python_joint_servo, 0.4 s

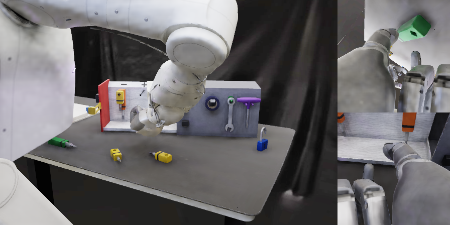R joints 67 -69 -12 104 75 -15 -15, 412 -160 84, 79 62 1, 42 -55 72, 28, tips -44 -81 196, -41 -116 195, -23 -77 97, -3 -80 91, 15 -86 82. L joints 64 -68 -29 115 -98 -26 -1, 242 97 40, -17 -59 -79, 96 -28 0, 36, tips -45 76 198, -43 120 198, -20 77 100, 0 78 93, 19 82 85. Camera -416 -695 397, 84 46 -29, 48 -87 0
right.servo_j([1.170, -1.201, -0.211, 1.811, 1.316, -0.256, -0.259])
right.gripper.move(0.028)
right.move_thumb(-0.044, -0.081, 0.196)
right.move_index(-0.041, -0.116, 0.195)
right.move_middle(-0.023, -0.077, 0.097)
right.move_ring(-0.003, -0.080, 0.091)
right.move_little(0.015, -0.086, 0.082)
left.servo_j([1.119, -1.185, -0.504, 2.015, -1.708, -0.452, -0.023])
left.gripper.move(0.036)
left.move_thumb(-0.045, 0.076, 0.198)
left.move_index(-0.043, 0.120, 0.198)
left.move_middle(-0.020, 0.077, 0.100)
left.move_ring(0.000, 0.078, 0.093)
left.move_little(0.019, 0.082, 0.085)

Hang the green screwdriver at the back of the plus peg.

right.gripper.move(0.027)
right.move_middle(-0.023, -0.077, 0.098)
right.move_little(0.015, -0.087, 0.082)
left.servo_j([1.087, -1.125, -0.510, 1.964, -1.716, -0.489, -0.038])
left.gripper.move(0.039)
left.move_thumb(-0.045, 0.077, 0.198)
